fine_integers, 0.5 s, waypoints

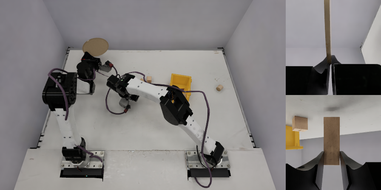R 399 24 94, 53 -32 -78, 52 85 1, 30. L 562 340 159, 100 -1 -2, -2 0 -100, 5. Camera -115 15 870, 49 0 -87, 0 -100 0
39945,2401,9394,6831,23890,-2192,2984,56224,34016,15902,-12194,12331,-12085,457

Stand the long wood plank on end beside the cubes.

39743,2354,9490,6491,23815,-2569,1756,56225,34006,15790,-12188,12478,-12130,0
